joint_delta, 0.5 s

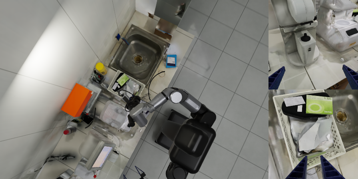R joints -116 -34 81 -75 -78 98 -11, 502 -93 212, 45 -36 -81, -29 -92 25, 25. L joints 86 59 48 -125 10 -42 32, 242 399 200, 87 -41 -27, -43 -90 1, 103. Camera 437 -25 1538, 6 -10 -99, -88 -48 0

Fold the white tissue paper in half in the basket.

done
